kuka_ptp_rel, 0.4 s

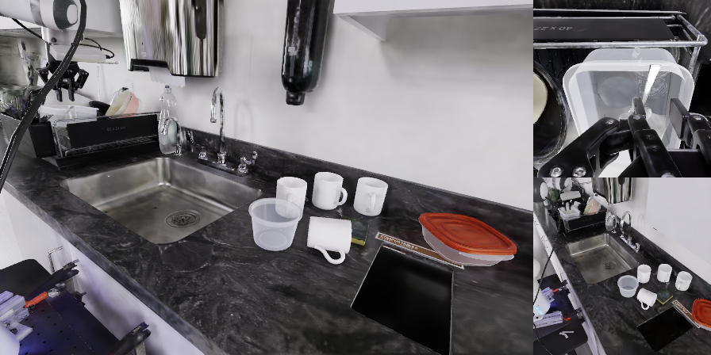R joints 31 20 22 -94 3 126 -41, 431 568 376, 2 28 -96, -100 2 -1, 30. Camera 13 -471 497, 80 48 -36, 54 -84 7

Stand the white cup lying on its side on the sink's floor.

PTP_REL {A1 -0.37, A2 -1.10, A3 0.17, A4 1.24, A5 0.36, A6 -2.31, A7 -0.09}
GRIP(29.8)
